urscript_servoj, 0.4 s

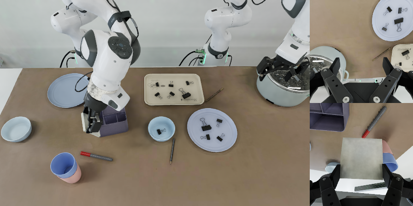R joints 40 21 -21 -87 -20 104 -82, 644 -251 213, 14 -44 -89, 95 31 0, 77. L joints 5 -3 -8 -99 1 93 5, 529 424 307, -6 3 -100, -7 -100 -3, 88. Camera 1041 -33 886, -58 3 -81, 3 100 2
servoj([0.7009, 0.3707, -0.3741, -1.5177, -0.3498, 1.8227, -1.4250]) # right
rq_move(30) # right
servoj([0.0847, -0.0500, -0.1361, -1.7238, 0.0221, 1.6163, 0.0798]) # left
rq_move(0) # left

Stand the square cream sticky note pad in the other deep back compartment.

servoj([0.9421, 0.3054, -0.3868, -1.8033, -0.7269, 1.6816, -0.9938]) # right
rq_move(145) # right
